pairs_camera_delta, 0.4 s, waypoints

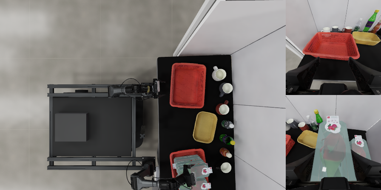R 345 527 1689, 72 -13 68, 19 98 0, 87. L 152 -48 1822, 88 -3 47, 3 100 1, 87. Camera 2011, -2 -1 -100

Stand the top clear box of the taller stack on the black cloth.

R: position x=+0 y=+0 z=+0 rotation rx=+0.3 ry=+0.6 rz=+0.1 grip=-11 | L: grip=-27
